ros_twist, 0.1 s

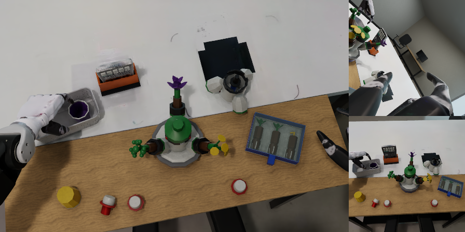R 392 -288 253, 70 72 4, 40 -44 81, 57, tips 1 85 170, 0 157 180, -12 94 122, -29 102 125, -46 105 121. L 541 268 119, -5 -27 -96, 97 -24 2, 58, tips -3 95 159, -3 174 161, 11 110 106, 31 106 108, 49 108 108. Camera 181 63 1005, 34 -5 -94, -15 -99 0

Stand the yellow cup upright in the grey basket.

right_twist: {linear: {x: 0.000, y: 0.000, z: 0.000}, angular: {x: 0.00, y: 0.00, z: 0.00}}
right_gripper: {position: 0.061}
right_thumb: {thumb_x: 0.000, thumb_y: 0.000, thumb_z: 0.000}
right_index: {index_x: 0.000, index_y: 0.000, index_z: 0.000}
right_middle: {middle_x: 0.000, middle_y: 0.000, middle_z: 0.000}
right_ring: {ring_x: 0.000, ring_y: 0.000, ring_z: 0.000}
right_little: {little_x: 0.000, little_y: 0.000, little_z: 0.000}
left_twist: {linear: {x: -0.134, y: 0.032, z: -0.001}, angular: {x: -0.63, y: 0.08, z: 0.06}}
left_gripper: {position: 0.063}
left_thumb: {thumb_x: 0.000, thumb_y: 0.000, thumb_z: 0.000}
left_index: {index_x: 0.000, index_y: 0.000, index_z: 0.000}
left_middle: {middle_x: 0.000, middle_y: 0.000, middle_z: 0.000}
left_ring: {ring_x: 0.000, ring_y: 0.000, ring_z: 0.000}
left_little: {little_x: 0.000, little_y: 0.000, little_z: 0.000}
